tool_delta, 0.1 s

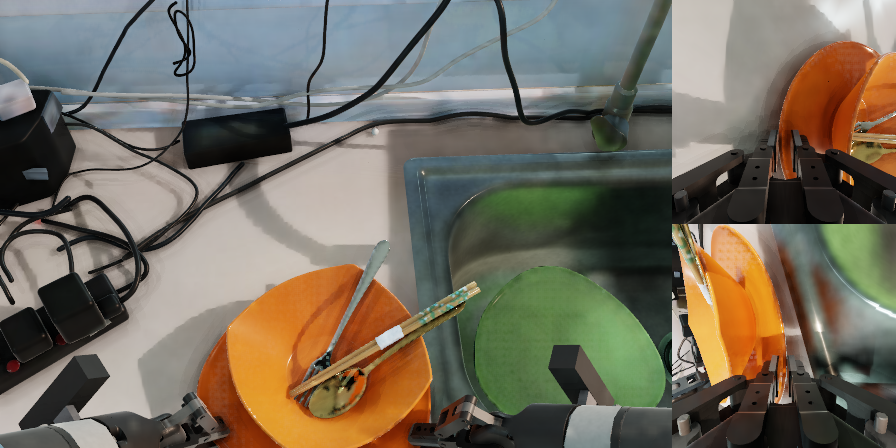R 85 749 278, -77 57 28, 52 82 -24, 8. L -138 747 282, 47 76 45, 65 -64 41, 12. Camera 776, -1 81 59, 100 1 0

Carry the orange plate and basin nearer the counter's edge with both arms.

R499499489500500500515 L499502489500500500515
